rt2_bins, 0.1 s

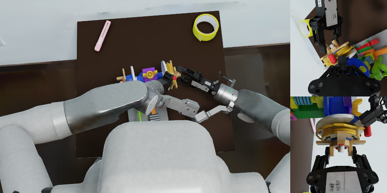R 422 -108 159, 49 87 1, 2 -3 100, 44. L 372 -66 203, 41 -39 -82, -72 41 -56, 0. Camera 10 23 1291, 28 -1 -96, -3 -100 0

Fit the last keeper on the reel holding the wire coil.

0 128 128 128 128 128 129 146 128 128 128 128 128 128 255
